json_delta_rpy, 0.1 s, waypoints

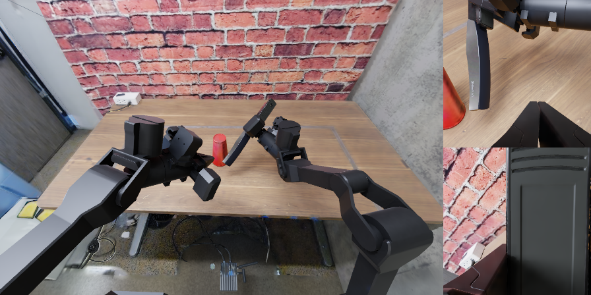R 547 -87 193, 91 41 -12, 17 -61 -77, 31. L 317 55 273, 59 -65 -48, -74 -67 0, 0. Camera 17 12 637, 69 3 -73, 3 -100 -1

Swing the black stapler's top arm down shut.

{"right": {"position": {"x": -51.1, "y": 38.6, "z": 30.0}, "rotation": {"roll": -2.2, "pitch": -12.8, "yaw": 8.0}, "grip": 0.00}, "left": {"position": {"x": 0.0, "y": 0.6, "z": -0.1}, "rotation": {"roll": -0.1, "pitch": -0.4, "yaw": 0.2}}}
